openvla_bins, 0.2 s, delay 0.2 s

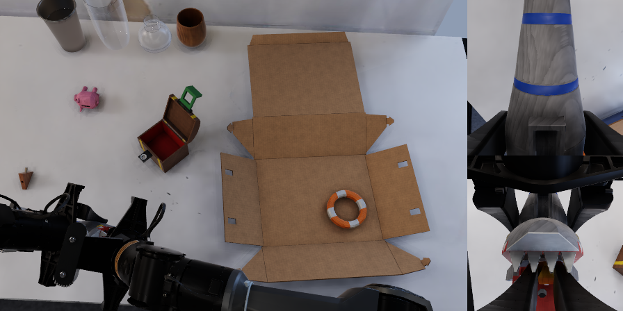R -193 143 676, -47 1 88, 24 -96 15, 11. L -247 142 741, 44 24 86, 23 -96 14, 54. Camera 857, 2 -44 -90

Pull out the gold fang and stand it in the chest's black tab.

130 128 128 128 128 128 0 127 127 128 128 128 128 96
